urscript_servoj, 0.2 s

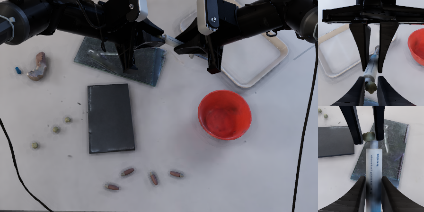R joints 0 122 -84 59 65 -116, 407 -68 113, 2 77 -63, 100 0 4, 16. L joints -24 116 -78 -76 47 117, 399 -15 146, 20 -81 -56, -98 -14 -15, 15. Camera 4 8 704, 41 -5 -91, 2 -100 6
servoj([0.0020, 2.1240, -1.4707, 1.0328, 1.1264, -2.0196]) # right
rq_move(214) # right
servoj([-0.4180, 2.0161, -1.3618, -1.3305, 0.8264, 2.0366]) # left
rq_move(218) # left

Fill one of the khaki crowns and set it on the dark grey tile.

servoj([0.0018, 2.1240, -1.4707, 1.0324, 1.1250, -2.0196]) # right
rq_move(255) # right
servoj([-0.4227, 2.0227, -1.3692, -1.3352, 0.8143, 2.0369]) # left
rq_move(255) # left
